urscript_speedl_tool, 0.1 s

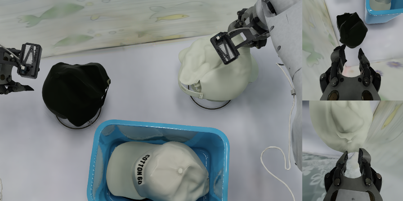R 221 1019 441, -21 98 6, -50 -16 85, 32. L -280 976 320, 53 85 4, -12 12 -99, 36. Camera 1269, 0 96 26, 100 0 0

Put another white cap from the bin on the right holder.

speedl(in_tool([-0.005, 0.010, -0.022, -0.03, -0.01, -0.02]), a=5) # right
rq_move(178) # right
speedl(in_tool([0.000, 0.000, 0.000, 0.00, 0.00, 0.00]), a=5) # left
rq_move(178) # left
